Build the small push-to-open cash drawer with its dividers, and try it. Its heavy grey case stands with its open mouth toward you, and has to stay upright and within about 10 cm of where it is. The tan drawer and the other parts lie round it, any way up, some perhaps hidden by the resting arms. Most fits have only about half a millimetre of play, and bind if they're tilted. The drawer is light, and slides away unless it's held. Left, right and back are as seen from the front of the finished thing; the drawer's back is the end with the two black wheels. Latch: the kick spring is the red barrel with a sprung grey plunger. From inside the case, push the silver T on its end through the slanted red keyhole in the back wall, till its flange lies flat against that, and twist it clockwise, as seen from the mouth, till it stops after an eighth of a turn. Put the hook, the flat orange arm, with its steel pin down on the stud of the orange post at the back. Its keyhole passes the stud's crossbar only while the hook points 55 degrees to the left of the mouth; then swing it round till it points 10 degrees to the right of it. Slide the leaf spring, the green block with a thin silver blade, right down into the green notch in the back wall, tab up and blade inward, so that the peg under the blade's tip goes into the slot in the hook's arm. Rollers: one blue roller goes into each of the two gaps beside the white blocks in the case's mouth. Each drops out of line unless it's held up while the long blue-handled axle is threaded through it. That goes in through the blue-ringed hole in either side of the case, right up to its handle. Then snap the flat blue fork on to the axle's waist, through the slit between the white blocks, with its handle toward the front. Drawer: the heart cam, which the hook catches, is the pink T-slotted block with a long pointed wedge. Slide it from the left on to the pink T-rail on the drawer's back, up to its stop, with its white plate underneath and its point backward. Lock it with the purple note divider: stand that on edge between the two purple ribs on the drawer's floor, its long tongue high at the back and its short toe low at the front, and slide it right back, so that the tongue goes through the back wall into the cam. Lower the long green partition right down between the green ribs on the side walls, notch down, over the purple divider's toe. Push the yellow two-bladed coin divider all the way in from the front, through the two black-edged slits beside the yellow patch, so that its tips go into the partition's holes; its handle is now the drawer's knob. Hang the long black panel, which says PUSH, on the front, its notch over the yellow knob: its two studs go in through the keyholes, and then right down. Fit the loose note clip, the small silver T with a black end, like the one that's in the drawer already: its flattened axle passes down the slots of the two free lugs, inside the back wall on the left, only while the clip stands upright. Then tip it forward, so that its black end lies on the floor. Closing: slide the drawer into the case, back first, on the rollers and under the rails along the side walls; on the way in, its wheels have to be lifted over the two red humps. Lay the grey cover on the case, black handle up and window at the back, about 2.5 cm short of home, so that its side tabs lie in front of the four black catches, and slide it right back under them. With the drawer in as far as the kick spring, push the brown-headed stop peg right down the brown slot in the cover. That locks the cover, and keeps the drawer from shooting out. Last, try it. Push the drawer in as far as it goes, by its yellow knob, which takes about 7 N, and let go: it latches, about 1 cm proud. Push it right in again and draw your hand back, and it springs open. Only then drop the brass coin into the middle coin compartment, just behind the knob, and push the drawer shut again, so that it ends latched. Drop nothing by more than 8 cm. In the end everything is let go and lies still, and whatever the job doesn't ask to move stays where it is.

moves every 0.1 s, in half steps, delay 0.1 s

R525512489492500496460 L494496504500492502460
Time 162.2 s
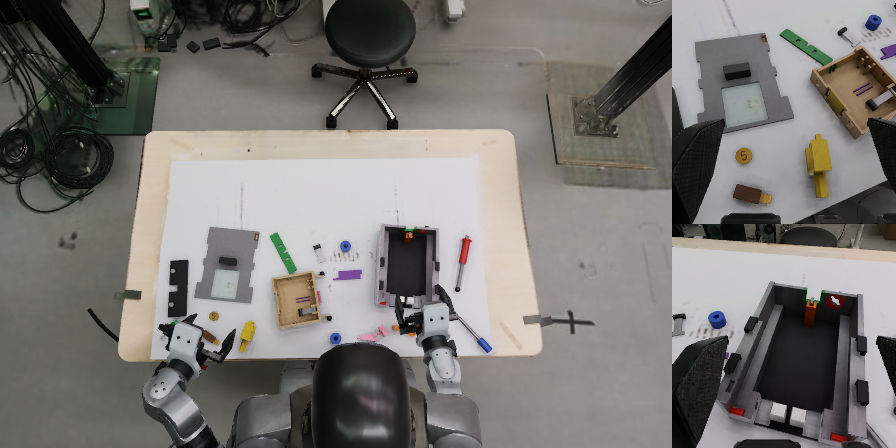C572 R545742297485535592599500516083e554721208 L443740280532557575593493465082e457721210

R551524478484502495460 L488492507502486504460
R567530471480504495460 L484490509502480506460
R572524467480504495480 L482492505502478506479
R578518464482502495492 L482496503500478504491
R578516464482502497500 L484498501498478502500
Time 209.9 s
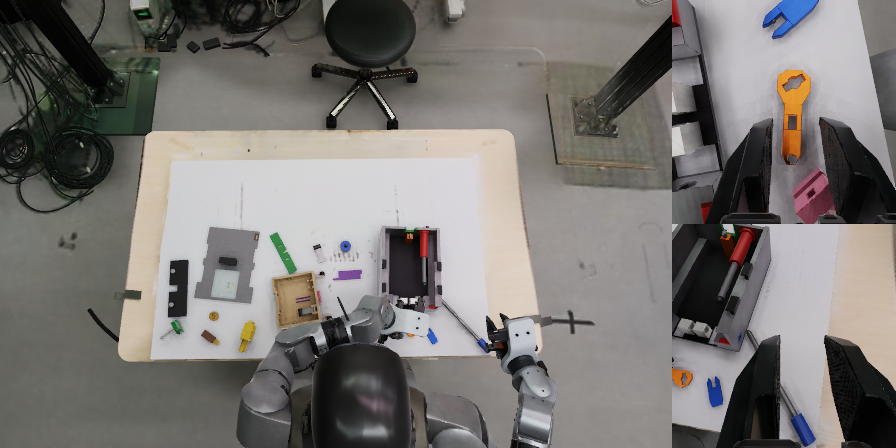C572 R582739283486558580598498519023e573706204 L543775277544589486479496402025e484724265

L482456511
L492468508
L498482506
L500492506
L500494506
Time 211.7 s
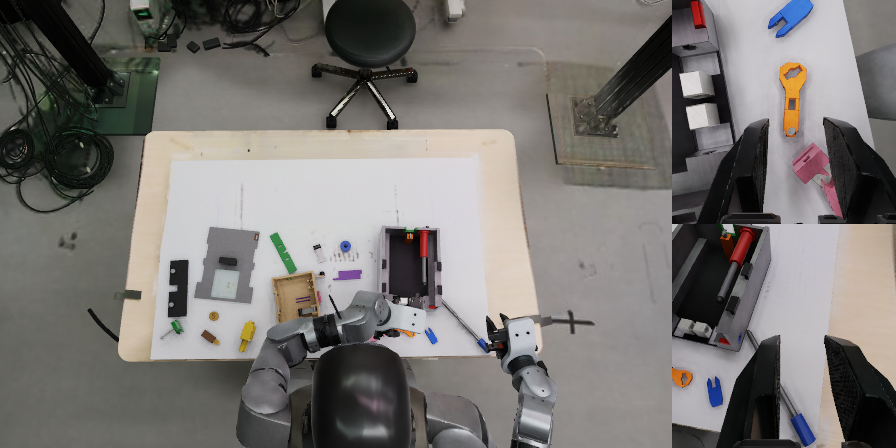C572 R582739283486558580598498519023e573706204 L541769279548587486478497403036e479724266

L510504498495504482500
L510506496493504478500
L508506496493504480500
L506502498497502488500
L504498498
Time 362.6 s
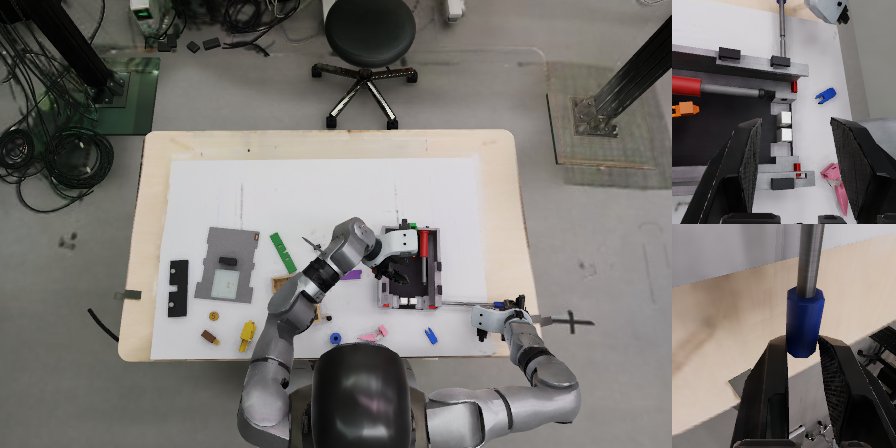C572 R604777293520584550501449586016e590698247 L543743304569568473494468405039e483706280

R490502500
R492502498
R492502500
R494502500
hold
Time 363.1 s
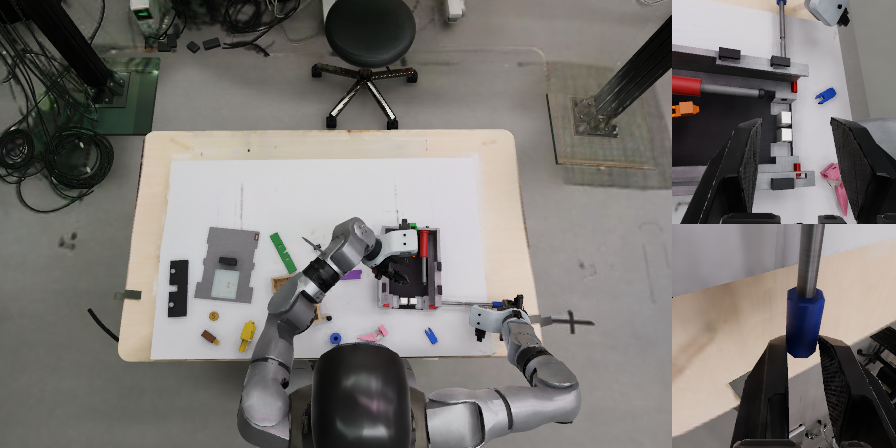C572 R603777293520584550501449586016e590698247 L543743304569568473494468405039e483706280

hold
R492502500
R486502501
R480502501
R478502501
R484502501
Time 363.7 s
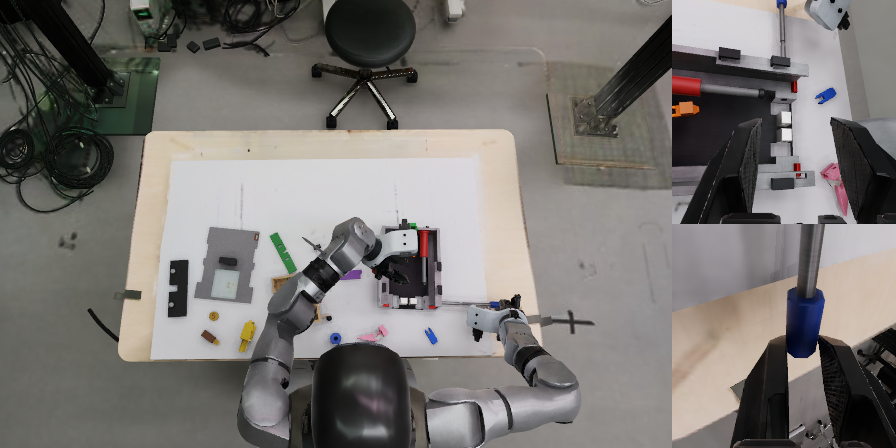C572 R601777293520584550502449586016e590698247 L543743304569568473494468405039e483706280

R486502501
R482502501
R484502501
R488502501
R492502502
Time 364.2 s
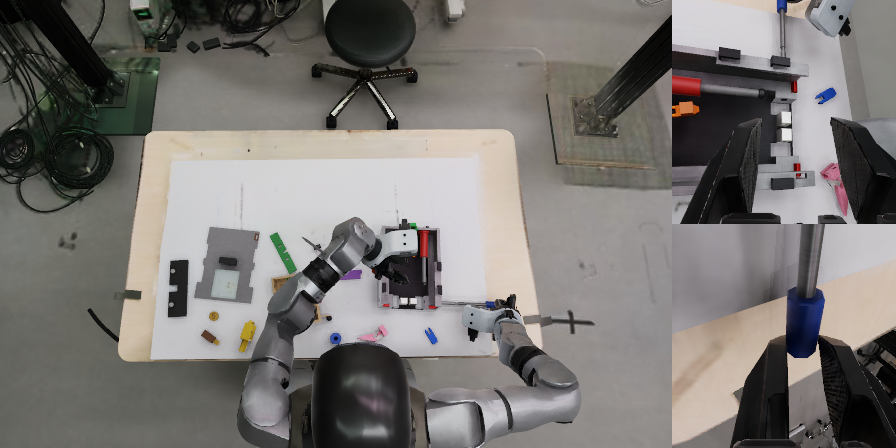C572 R599777293521584549502449586016e590697248 L543743304569568473494468405039e483706280

R494502502
R494502500
R494504500
R494502500
R494502500
R494502502
R494502502
R494502500
R496502500
R494502500
R494504500
R498500500500498502514
R502498500500500500506
hold
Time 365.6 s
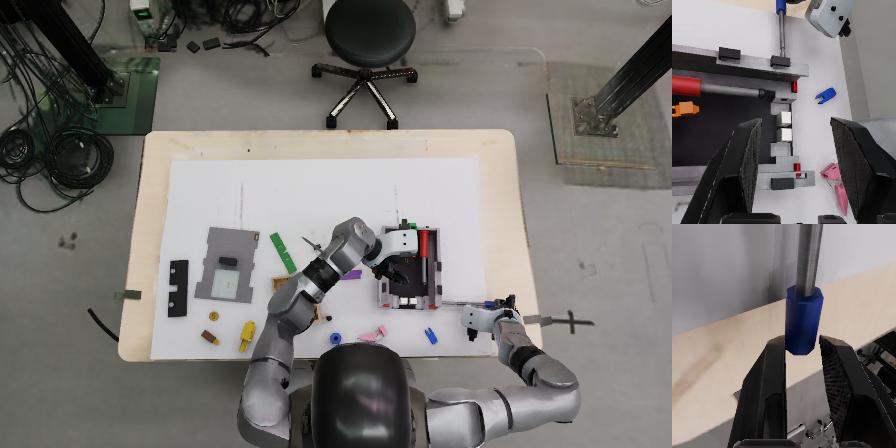C572 R599777293520584550502449586021e590697248 L543743304569568473494468405039e483706280

hold
hold
hold
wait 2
R496492492500500500521 L472498499498490494500
R493484488500500500521 L442494499497480488500
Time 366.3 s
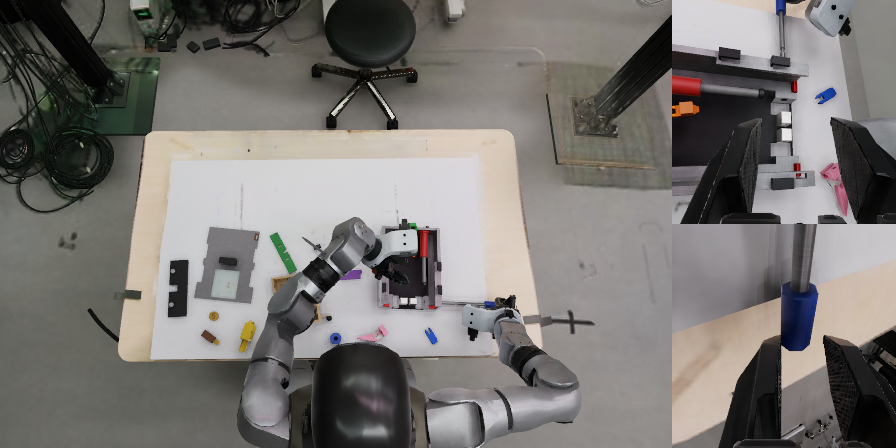C572 R599776293521584550501449586031e590696247 L541743304569567474496468405039e480708279

R493478486500500500511 L428490497497476484500
R485474485 L437478491499478480500
R483466479 L436478493499476480500
R483466481 L436482497497474482500
R466460496500506510500 L438486499499474484500
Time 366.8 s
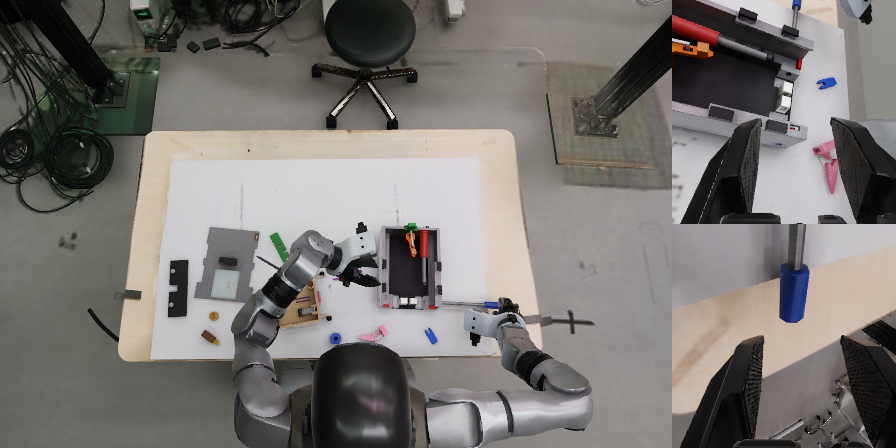C572 R598770290522584549501449586042e591691246 L526743303579560485510464407039e465716273

R446454509503512518500 L436488501501472486500
R445452513503516518500 L438490503501472488500
R437458517503518520500 L438490501502472490500
R433458521503520522500 L432494501502470490500
R435462521503518522500 L432496501502470492500
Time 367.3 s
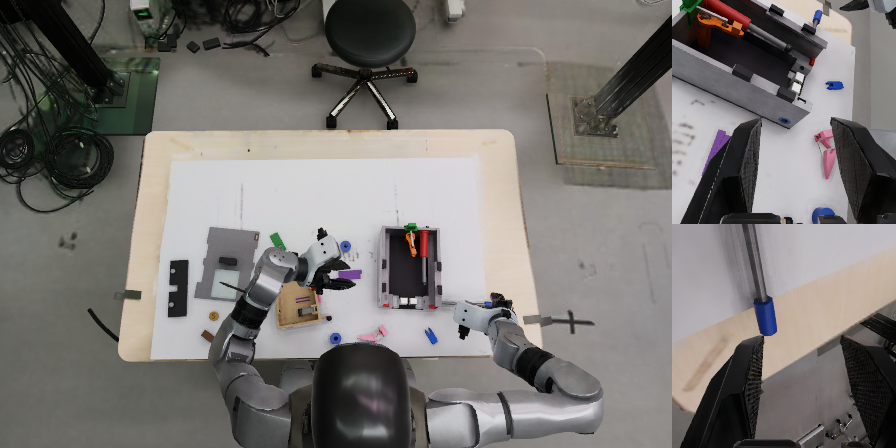C572 R588760292518585549516448584042e592684246 L512742303585553502526462411039e455721262

R433466521503520522500 L430496503504470494500
R429472525503520522500 L424498502506468494500
R433478523503518522500 L428500499504470496500
R435480521503520522500 L428498497506470498500
R433482525505520522500 L424500496506468500500
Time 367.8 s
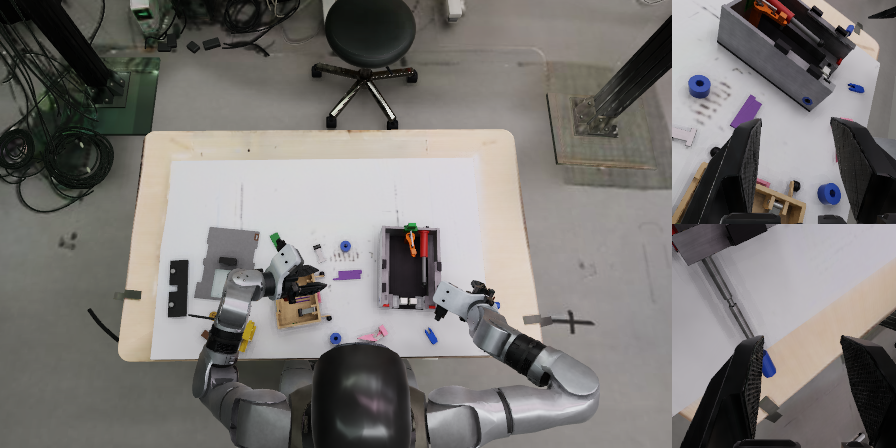C572 R574753297512586549538450578042e591688250 L495743303584549524546462420039e448723248

R431484525505518522500 L424502494506470500500
R439484525505520520500 L424502492506470502500
R435486527505520522500 L417500490506468504500
R441488527505520520500 L421502490504470506500
R439490527505520520500 L421500486504470506500
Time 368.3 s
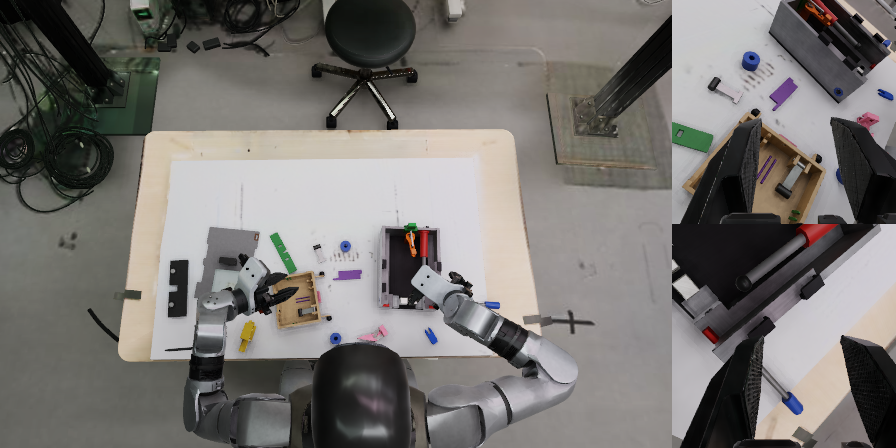C572 R560752302506586550555456571042e588696256 L480744301576549542562463431039e445722237

R439492529507522520500 L417500482506468508500
R435494529505520522500e468530536 L421500478504470508500
R435496529505520522500e468520534 L423498476506470510500
R431502527505522524500 L419496472505470512500
R431508521503520524500 L425496472505472512500
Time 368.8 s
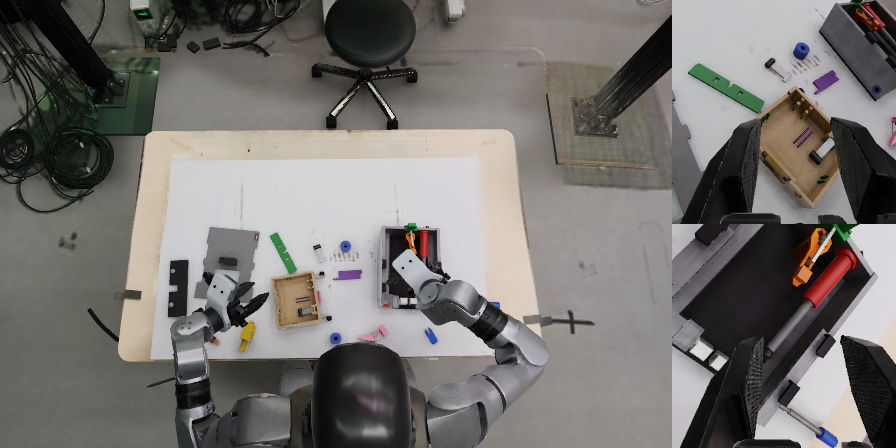C572 R546752308501585553573463558042e579706263 L461744296560551561579469447039e445721225

R431506527505520524500 L424492470505472516500
R430508533507522524500 L422492464505470516500
R433508529507520522500 L430492465503472516500
R433510531509520522500 L436488465503472518500
R434512537511522521500 L438484461503472520500
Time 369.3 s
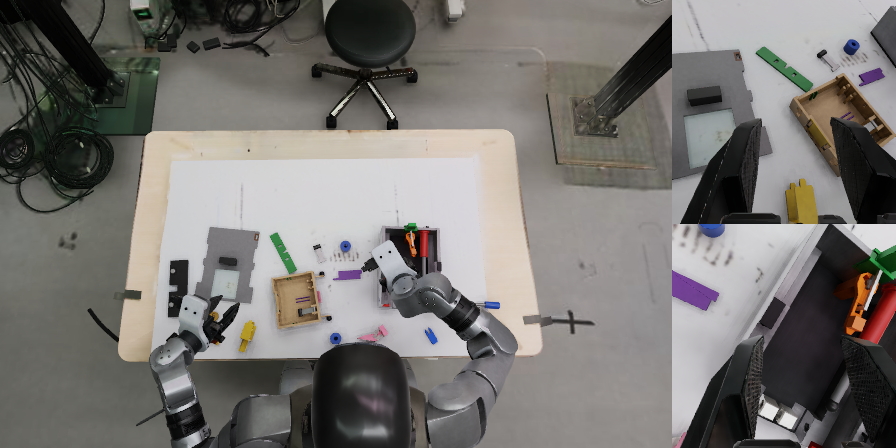C572 R534755312496584553585475546042e571713266 L448743291543553573590478462039e448719216

R436512533509520522500 L446486461503474518500
R438520533509518520500 L460486462501476520500
R438524533509518520500 L474488463501478522500
R437526531511518520500 L482488463499478524500
R455512522509510514500 L487496471497484516500
